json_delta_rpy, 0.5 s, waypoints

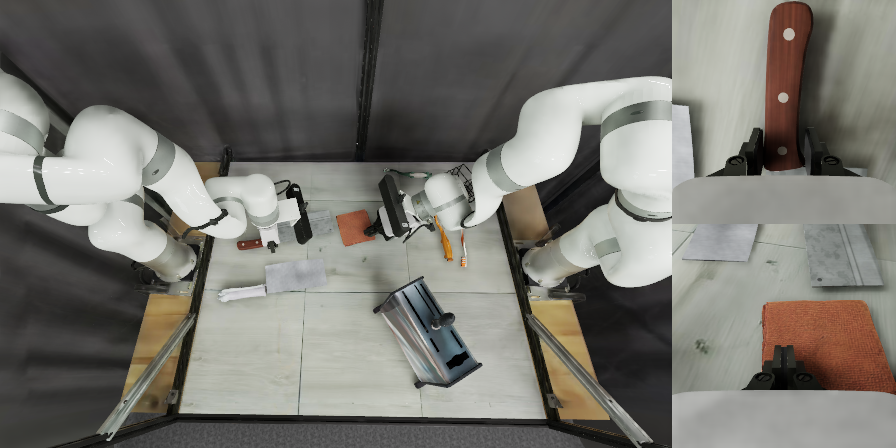R 105 -36 24, -16 75 -64, 98 22 1, 0. L 78 265 20, -1 8 -100, 96 28 1, 35. Camera -276 66 880, 43 0 -90, 1 -100 0

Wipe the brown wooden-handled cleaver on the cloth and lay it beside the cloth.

{"right": {"position": {"x": 0.0, "y": -3.0, "z": -3.1}, "rotation": {"roll": -0.6, "pitch": 0.0, "yaw": 0.0}}, "left": {"position": {"x": 17.6, "y": -77.8, "z": 14.8}, "rotation": {"roll": 0.8, "pitch": 0.1, "yaw": 0.4}, "grip": 0.00}}
